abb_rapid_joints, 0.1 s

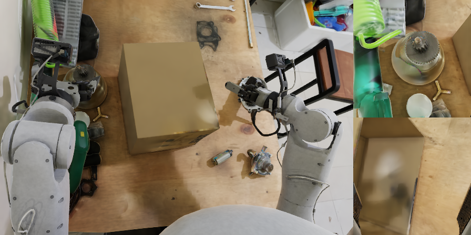R joints -80 -80 102 -120 -47 -4 76, 459 -210 210, 68 47 -56, 25 -87 -42, 100. L joints 88 -85 -94 -127 78 -6 -63, 463 245 222, 83 -12 -55, -13 -99 2, 121. Camera 151 192 848, 29 -30 -91, -9 -96 28
T_ROB_R: MoveAbsJ [-80.5,-79.9,101.8,-119.7,-47.3,-3.8,76.3], vmax, fine, tool0;
T_ROB_R: g_MoveTo 100.3;
T_ROB_L: MoveAbsJ [88.2,-85.3,-94.0,-127.1,77.7,-6.1,-63.1], vmax, fine, tool0;
T_ROB_L: g_MoveTo 120.6;

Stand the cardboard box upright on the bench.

T_ROB_R: MoveAbsJ [-77.9,-77.1,103.4,-114.6,-37.0,-2.1,79.4], vmax, fine, tool0;
T_ROB_R: g_MoveTo 87.9;
